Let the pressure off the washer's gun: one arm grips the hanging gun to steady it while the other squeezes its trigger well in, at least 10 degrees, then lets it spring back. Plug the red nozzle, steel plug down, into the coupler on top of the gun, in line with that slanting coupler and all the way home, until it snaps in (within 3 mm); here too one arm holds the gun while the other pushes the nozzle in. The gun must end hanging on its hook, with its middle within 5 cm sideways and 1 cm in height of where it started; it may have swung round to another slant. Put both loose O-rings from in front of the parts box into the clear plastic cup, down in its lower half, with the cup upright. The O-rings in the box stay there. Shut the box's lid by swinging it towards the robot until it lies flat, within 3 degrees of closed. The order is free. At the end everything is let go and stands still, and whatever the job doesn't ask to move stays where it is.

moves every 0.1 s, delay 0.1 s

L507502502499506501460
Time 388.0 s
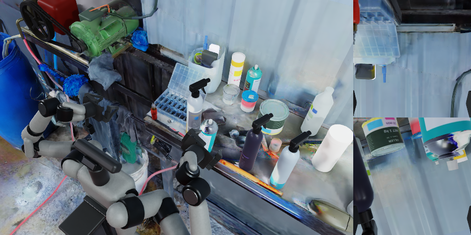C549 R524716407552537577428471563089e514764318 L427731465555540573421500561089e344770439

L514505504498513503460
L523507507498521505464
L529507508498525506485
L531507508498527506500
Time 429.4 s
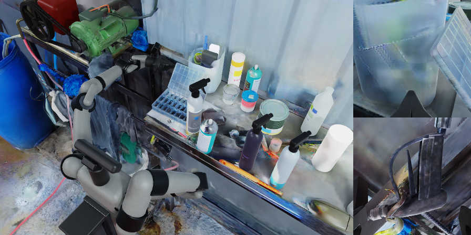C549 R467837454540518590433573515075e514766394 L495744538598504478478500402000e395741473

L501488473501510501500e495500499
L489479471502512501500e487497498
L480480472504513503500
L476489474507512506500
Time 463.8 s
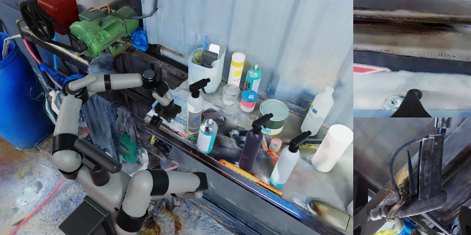C549 R467837454540518590433573515076e514766394 L487768471505600508416500554000e399708456

L498502500
L498502500
L498502500
L499502500
L499503500
L499502500
L499502500
L499502500
L499502500
L499502500
L499502500
L499502500
L499502501
L499501500
L499501500
L499498501
L499495501
L498496502500499500525
L499497501500500499525
L499497501500500499518
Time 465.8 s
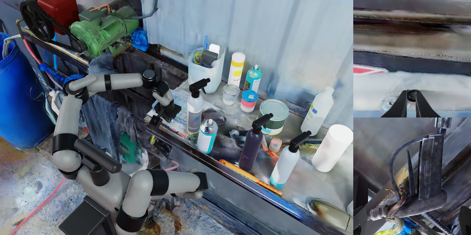C549 R467837454540518590433573515076e514766394 L486768472504600507415499553023e399708456

L500497500e501495495
L500500500e502495495
L501502500
L502503499
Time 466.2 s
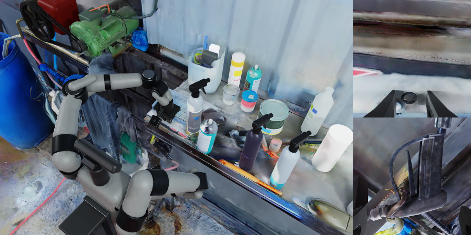C549 R467837454540518590433573515076e514766394 L485768472504600507415500553024e399707455

L502505499
L501505499
L501505499
L501505499
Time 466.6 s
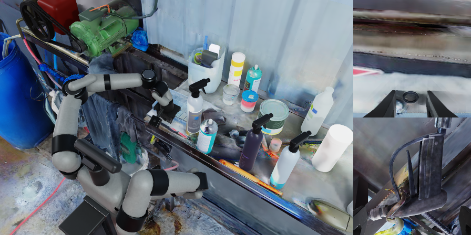C549 R467837454540518590433573515076e514766394 L486768472505600508415500553024e399707455

L500505499
L500504499
L500505499
L501505499
L501505499
L500505499
L500504499
L501504499
L501504499
L500504499
L500505499
L501505499
L500504499500500500495
L500504499500500500495
L500505499499500500492
L499505500500500501492
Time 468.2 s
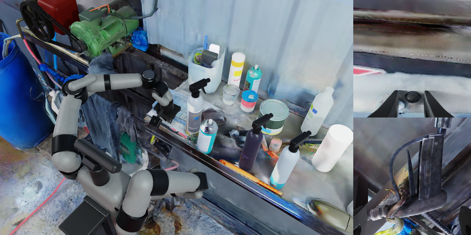C549 R467837454540518590433573515076e514766394 L486768472505600507415501553019e399707455

L499505500500500501492
L499505500500500501494
L498504501500500501495
L498504501500500501495
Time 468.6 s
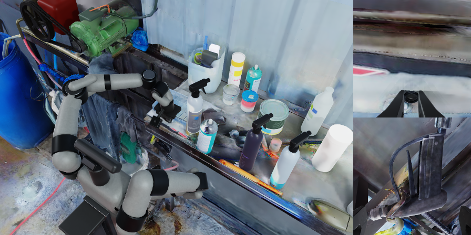C549 R467837454540518590433573515076e514766394 L486768471506600507415501553011e399707455

L498505501500500501495
L498505501500500501495
L498504501500500501506
L498505501
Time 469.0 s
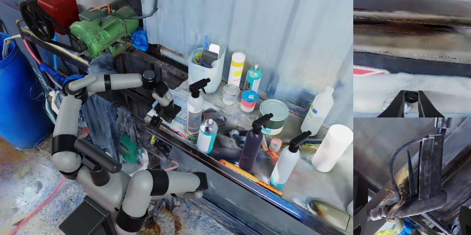C549 R467837454540518590433573515076e514766394 L486768471506600507415501553011e399707455

L498505501
L498505501
L498504501
L498505501
L498504501
L498504501
L498504501
L498504501
L498505501
L498504501
L498504501
L497497500
L497489500
L496472500
L498455499
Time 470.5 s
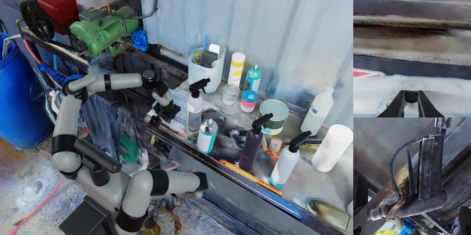C549 R467837454540518590433573515076e514766394 L484767472502600506415498553011e399706454

L505444505503501495500
L510443512506503492500
L519460530509504488500e509493494
L529472541512506484500e513500501
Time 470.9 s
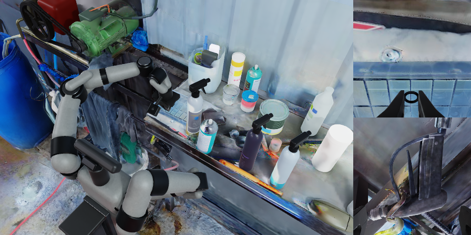C549 R467837454540518590433573515076e514766394 L487749478511599513417502555011e400704453

L538480543511503480500
L543484538507500477500
L547489536503496476500
L550491534500494474500
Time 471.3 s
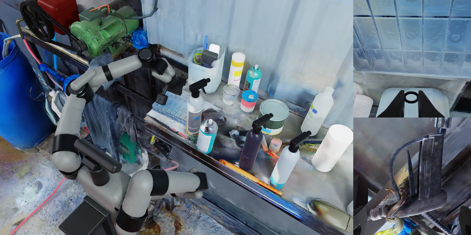C549 R467837454540518590433573515076e514766394 L502744497537589527419516556011e405708456

L554490524495490475500e518524516
L555491517491486477500e523523513
L555492507488483481500
L554492501486483483500
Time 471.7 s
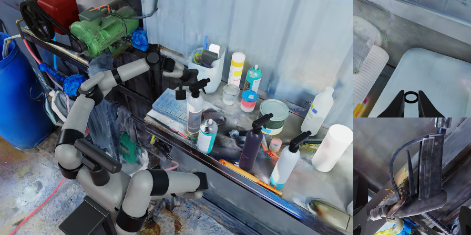C549 R467837454540518590433573515076e514766394 L522744507556577530418545536011e414716461

L553489495484482485500
L551488492483482486500
L542491491486486489500
L534493492489489491500
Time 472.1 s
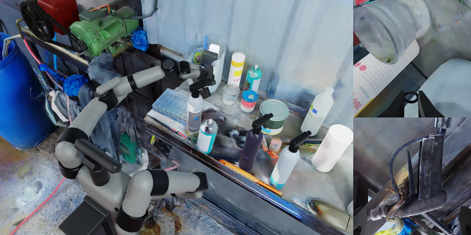C549 R467837454540518590433573515076e514766394 L541742506562573530423563505011e426720459

L518492496493494494500
L507492497497498497500
L501492499
L500491501
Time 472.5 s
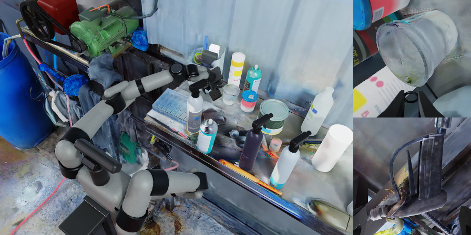C549 R467837454540518590433573515076e514766394 L547742504563572528425566498011e433722457

L500491501
L499491501
L499491501
L500491501
L500491501
L500491501
L499491501
L499491501
L500491501
L510494502495493497500
L520498502490486495500
L529503499488484495500
L533506494487485496500
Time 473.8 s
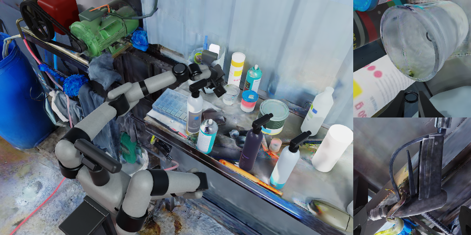C549 R467837454540518590433573515076e514766394 L551743508561573532430568479011e440724453

L526509495491491497500
L520517491494497499500
L513518498497500499500
L511514501
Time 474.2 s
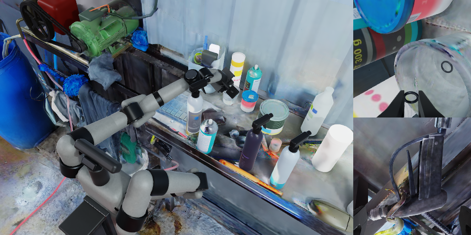C549 R467837454540518590433573515076e514766394 L559749507559574532434567467011e451729447

L507507501
L504502497
L503495495
L501491500
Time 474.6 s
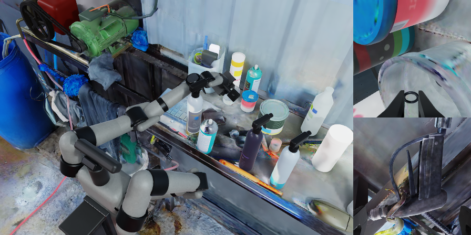C549 R467837454540518590433573515076e514766394 L561753508559575531433567467011e454735447

L500492501
L500492500
L500493499
L499494501
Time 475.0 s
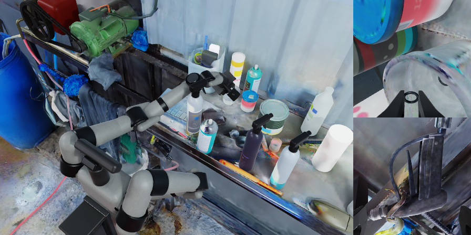C549 R467837454540518590433573515076e514766394 L561752507560574530433567467011e454735446

L500493501
L498492504
L499493503
L499493503
L499493502
L499493503
L499493503
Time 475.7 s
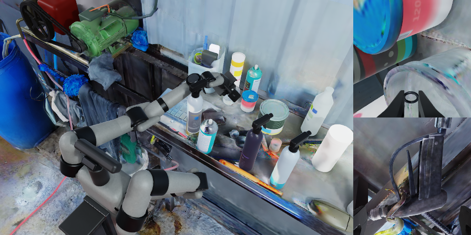C549 R467837454540518590433573515076e514766394 L561752507560574530433567468011e454734446

L499493503499499498514
L499494502499499499508
L499494502500499499505
L501494499
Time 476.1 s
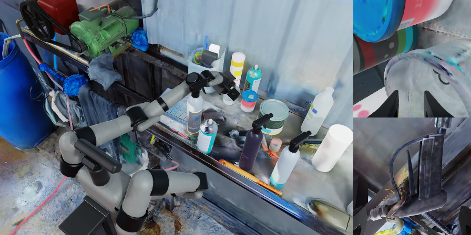C549 R467837454540518590433573515076e514766394 L560752508559574531434567466020e454734446

L501494500
L500494501
L500494500
L500494501
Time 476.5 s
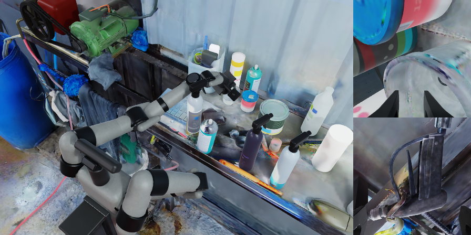C549 R467837454540518590433573515076e514766394 L561752507559575530433567467020e454734447

L495486501
L490477501
L486470504
L484468508501498497500
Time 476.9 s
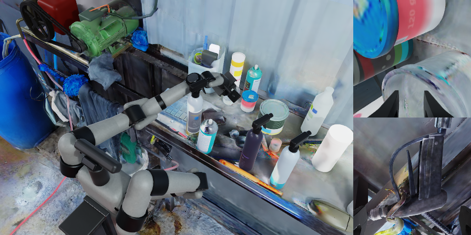C549 R467837454540518590433573515076e514766394 L559749505559575529432566467020e451732448

L490477506501498497500e488501512
L495487505e495503507
L498495504
L498497503
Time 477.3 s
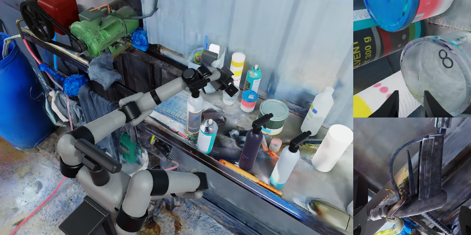C549 R467837454540518590433573515076e514766394 L557744506560574531434567467020e447731452

L498495503
L498494502
L499494501
L499495501
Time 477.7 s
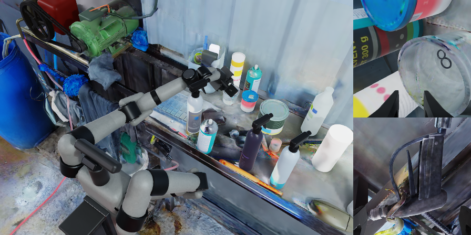C549 R467837454540518590433573515076e514766394 L557744506560574531434568467020e447731452

L499495502
L499495502
L499494501
L499494502
L499494502
L491490500504506500500
L482487499508512501500
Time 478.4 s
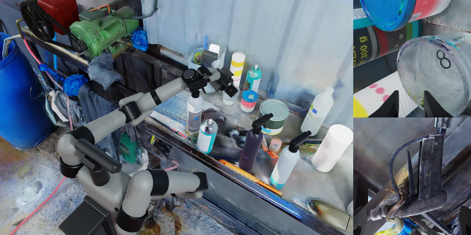C549 R467837454540518590433573515076e514766394 L557744505560573531433568471020e444731454

L469485503513517503500
L460486508515519505500
L455489509516519507500
L452490508517519509500
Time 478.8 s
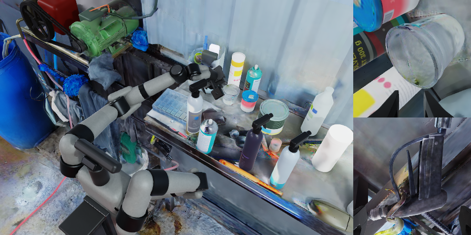C549 R467837454540518590433573515076e514766394 L544740504563573528424565505020e430733463

L449494506517519510500
L447495507517518511500
L444493503516517512540
L442492499515516513540
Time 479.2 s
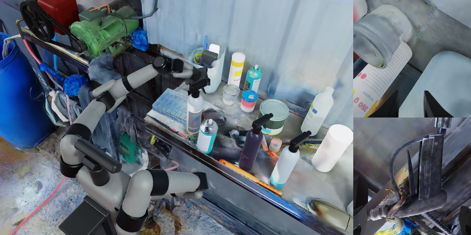C549 R467837454540518590433573515076e514766394 L524742504557577527420546539032e415730468

L442486489513513513538
L443484484510510513518
L448484480507506512508
L452483481506503511500
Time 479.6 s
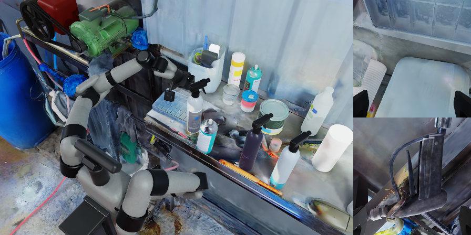C549 R467837454540518590433573515076e514766394 L503740497546584529421524556069e401724468

L463485483505502509500
L472485487504502506500
L485489493502501502500e488482489
L494491497e493487491
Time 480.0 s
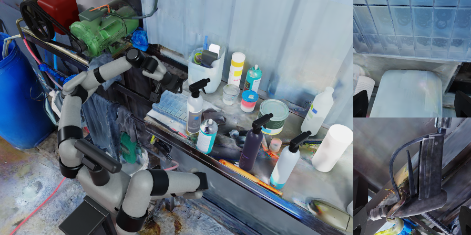C549 R467837454540518590433573515076e514766394 L491738492536588531420512559070e393718465

L500490498
L500490499
L500490499
L500490499
L501490499
L501490499
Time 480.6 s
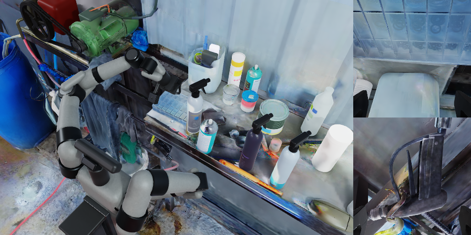C549 R467837454540518590433573515076e514766394 L491738492536588531420512559070e392716463

L500492499
L500492499
L500492499
L501493499
L501493499
L501493499
L501493499
L501493499
L501494499
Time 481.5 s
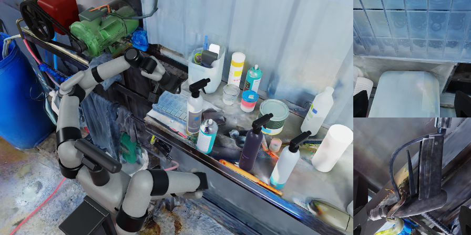C549 R467837454540518590433573515076e514766394 L491737492537587532420512559070e392716463

L500497499
hold
hold
hold
